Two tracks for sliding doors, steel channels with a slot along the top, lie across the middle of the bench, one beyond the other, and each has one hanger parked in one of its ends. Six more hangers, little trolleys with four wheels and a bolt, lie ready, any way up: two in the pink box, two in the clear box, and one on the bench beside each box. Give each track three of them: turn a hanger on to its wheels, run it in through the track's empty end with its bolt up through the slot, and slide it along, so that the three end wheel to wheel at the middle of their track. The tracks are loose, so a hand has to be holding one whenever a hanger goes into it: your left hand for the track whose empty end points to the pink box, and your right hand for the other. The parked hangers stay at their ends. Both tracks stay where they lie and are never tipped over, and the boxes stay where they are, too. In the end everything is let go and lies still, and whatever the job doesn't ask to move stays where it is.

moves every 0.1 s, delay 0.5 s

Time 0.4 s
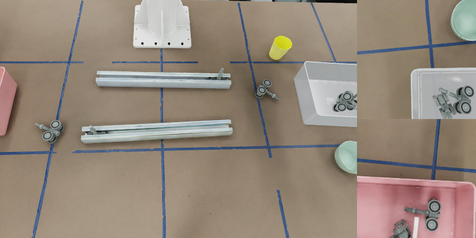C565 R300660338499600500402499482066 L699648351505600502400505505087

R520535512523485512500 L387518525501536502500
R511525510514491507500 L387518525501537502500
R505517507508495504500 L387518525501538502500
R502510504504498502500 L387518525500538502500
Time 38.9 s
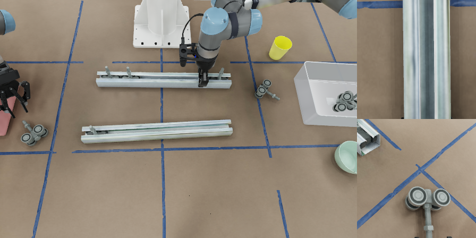C565 R371689338514586450430473433039 L532701387500600500498500600054

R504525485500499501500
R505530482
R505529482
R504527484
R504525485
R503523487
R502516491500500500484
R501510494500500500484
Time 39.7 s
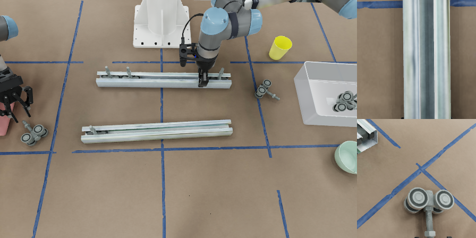C565 R372695334514586450431473433039 L532701387500600500498500600054

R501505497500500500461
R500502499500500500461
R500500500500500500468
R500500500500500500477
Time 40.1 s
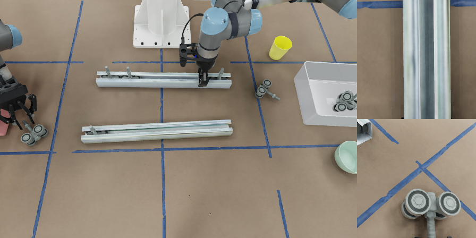C565 R373700331514586450431472433039 L532701387500600500498500600054

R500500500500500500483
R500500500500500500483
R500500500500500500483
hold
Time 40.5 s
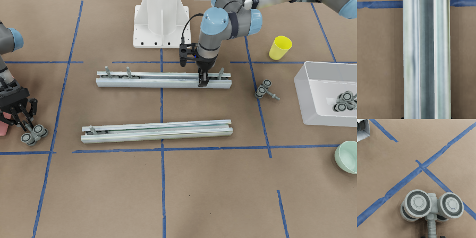C565 R373701330514586450431472433017 L532701387500600500498500600054

R500486500
R500472500
R505458510508503501490
R510448519516505502490
R519451536530510506490
R527456549543514508490
R534466561552518512490
R539473568557521514490
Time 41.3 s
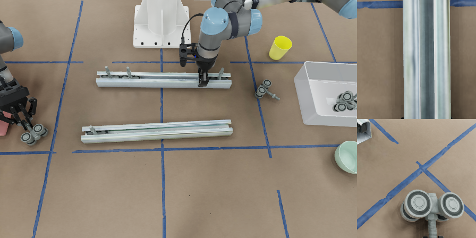C565 R374698330514586451431473433017 L532701387500600500498500600054

R541479573559523518490
R544483576560524520490
R546486579562524524490
R548487581563524528490
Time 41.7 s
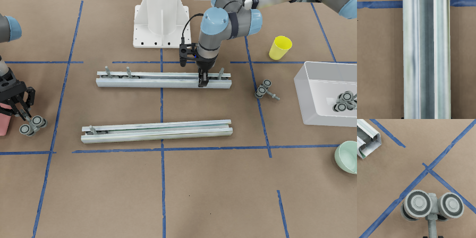C565 R379688339505597475427487433017 L532701387500600500498500600054

R551488584564523532490
R554488587565522535490
R557492582557518532490
R559496577548515529490
